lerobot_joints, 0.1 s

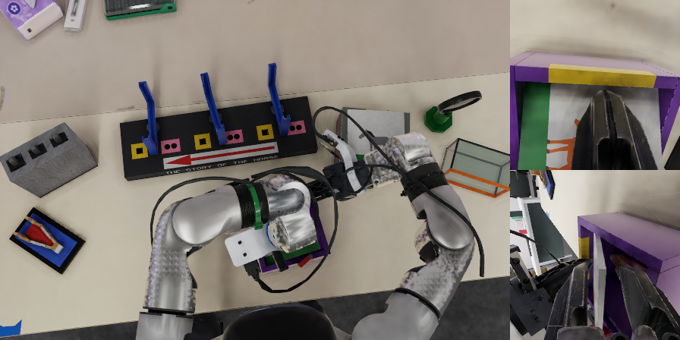R joints -70 -56 65 35 95 77 49, 264 -85 85, -13 88 -46, 7 -46 -89, 23. L joints -102 7 -89 20 28 -80 -66, 210 -15 62, 13 23 -97, 94 29 19, 0. Camera 70 17 958, 28 -3 -96, -11 -99 0
{"right_j1.pos": -69.5, "right_j2.pos": -56.0, "right_j3.pos": 64.7, "right_j4.pos": 34.8, "right_j5.pos": 94.9, "right_j6.pos": 76.9, "right_j7.pos": 49.3, "right_grip.pos": 29, "left_j1.pos": -101.6, "left_j2.pos": 7.0, "left_j3.pos": -88.8, "left_j4.pos": 20.0, "left_j5.pos": 27.5, "left_j6.pos": -80.0, "left_j7.pos": -65.8, "left_grip.pos": 0}

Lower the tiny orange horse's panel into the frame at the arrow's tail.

{"right_j1.pos": -69.5, "right_j2.pos": -55.4, "right_j3.pos": 64.9, "right_j4.pos": 34.7, "right_j5.pos": 95.1, "right_j6.pos": 76.8, "right_j7.pos": 49.4, "right_grip.pos": 24, "left_j1.pos": -101.6, "left_j2.pos": 7.0, "left_j3.pos": -88.8, "left_j4.pos": 20.0, "left_j5.pos": 27.5, "left_j6.pos": -80.0, "left_j7.pos": -65.8, "left_grip.pos": 0}
